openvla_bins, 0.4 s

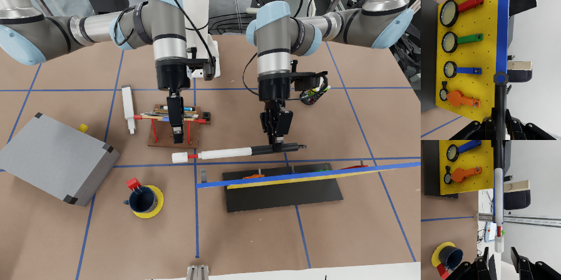R -75 -5 470, 7 99 12, 10 12 -99, 46. L 164 15 495, 7 99 12, 10 11 -99, 22. Camera 804, 5 -41 -91

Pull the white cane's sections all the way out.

129 143 130 128 128 128 135 128 128 128 128 128 128 0
